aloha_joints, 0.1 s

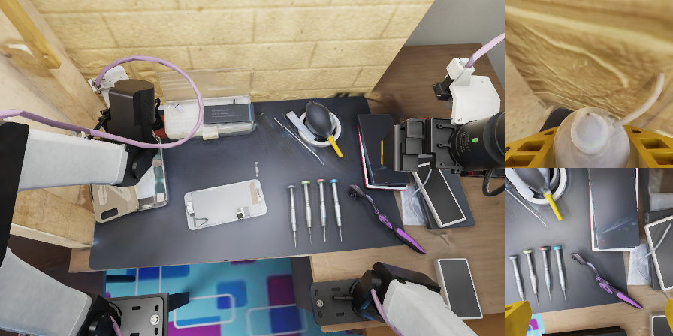R joints -19 63 66 -77 -3 -11, 196 -287 202, 28 -3 -96, -12 -99 -1, 93. L joints -15 105 37 31 -33 -22, 413 209 47, 79 35 -51, 40 -92 -1, 38. Camera 52 -4 570, 36 -7 -93, -8 -100 4
[-0.269, 1.836, 0.642, 0.542, -0.576, -0.381, 0.40, -0.329, 1.092, 1.147, -1.349, -0.061, -0.199, 0.99]

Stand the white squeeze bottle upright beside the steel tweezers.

[-0.300, 1.684, 0.655, 0.361, -0.612, -0.405, 0.34, -0.329, 1.092, 1.147, -1.349, -0.061, -0.199, 1.00]
